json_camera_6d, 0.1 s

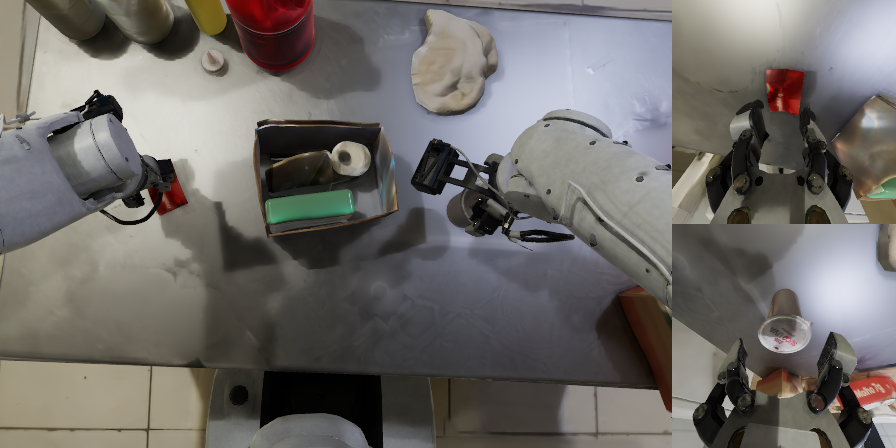R 227 -35 745, -2 9 100, 43 -90 9, 102. L -298 -68 798, -6 1 100, 91 -40 6, 45. Camera 861, 2 -9 -100
{"right": {"position": [0.227, -0.035, 0.745], "rotation": [-0.901, -0.434, 0.020, 0.434, -0.896, 0.091], "gripper": 0.102}, "left": {"position": [-0.298, -0.068, 0.798], "rotation": [-0.401, -0.916, -0.016, 0.914, -0.401, 0.061], "gripper": 0.045}}

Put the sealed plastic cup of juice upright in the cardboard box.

{"right": {"position": [0.227, -0.034, 0.759], "rotation": [-0.900, -0.436, 0.020, 0.436, -0.895, 0.092], "gripper": 0.100}, "left": {"position": [-0.298, -0.068, 0.798], "rotation": [-0.400, -0.916, -0.016, 0.914, -0.400, 0.062], "gripper": 0.046}}
